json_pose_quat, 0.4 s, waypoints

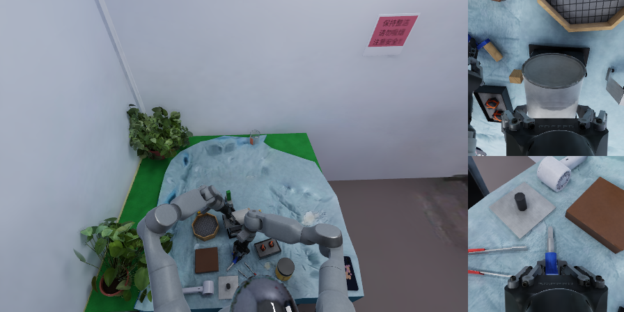R 370 49 15, -35 35 -87, 71 71 0, 20. L 570 26 103, -2 -52 -85, 97 21 -15, 82. Camera -54 47 1345, 67 -1 -75, -5 -100 -2
{"right": {"position": [0.370, 0.049, 0.015], "rotation": [0.236, -0.370, -0.893, -0.100], "gripper": 0.020}, "left": {"position": [0.570, 0.026, 0.103], "rotation": [0.157, 0.589, 0.761, -0.221], "gripper": 0.082}}

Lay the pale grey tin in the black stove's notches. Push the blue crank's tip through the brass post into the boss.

{"right": {"position": [0.369, 0.048, 0.026], "rotation": [0.238, -0.370, -0.892, -0.099], "gripper": 0.000}, "left": {"position": [0.570, 0.025, 0.103], "rotation": [0.156, 0.589, 0.762, -0.221], "gripper": 0.040}}
